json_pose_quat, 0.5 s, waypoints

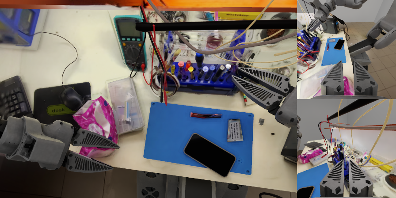R 627 -52 162, 53 77 -35, 83 -56 0, 18. L 390 257 151, -12 -68 -72, -98 18 0, 44. Camera 434 102 660, 22 14 -97, 12 -99 -12
{"right": {"position": [0.627, -0.052, 0.162], "rotation": [0.268, -0.727, -0.382, -0.504], "gripper": 0.018}, "left": {"position": [0.390, 0.257, 0.151], "rotation": [0.286, 0.595, -0.712, 0.240], "gripper": 0.044}}

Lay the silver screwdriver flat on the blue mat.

{"right": {"position": [0.631, -0.047, 0.165], "rotation": [0.266, -0.726, -0.389, -0.500]}, "left": {"position": [0.391, 0.257, 0.152], "rotation": [0.285, 0.595, -0.712, 0.240], "gripper": 0.045}}
